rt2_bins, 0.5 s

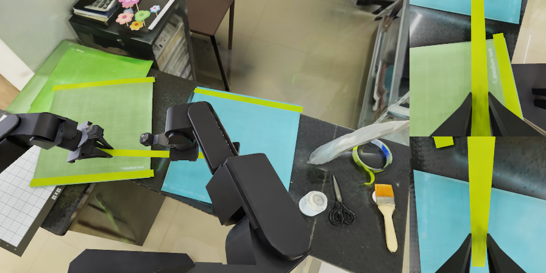R 417 -302 59, 0 0 -100, 100 2 0, 18. L 415 -79 56, 0 -61 -79, -100 0 0, 18. Camera 148 -394 721, 44 7 -90, 5 -100 -5

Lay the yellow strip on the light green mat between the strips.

0 150 168 128 128 128 144 221 136 168 128 128 127 144 215
